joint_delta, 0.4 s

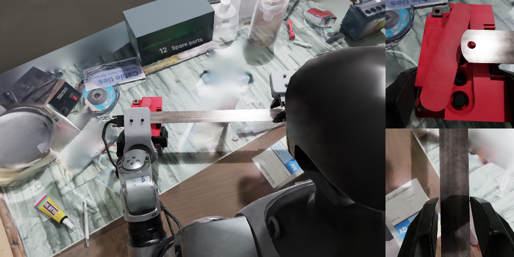R joints -98 -73 93 -19 67 31 27, 260 -82 106, 12 49 -86, 97 -23 0, 29. L joints -12 27 16 -34 -21 67 -14, 303 201 71, 80 -18 -58, -22 -98 0, 69. Camera -35 175 701, 45 -11 -89, -23 -97 0

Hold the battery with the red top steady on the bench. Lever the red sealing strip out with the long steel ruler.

R505465506508465477547471 L500500500500500500500465
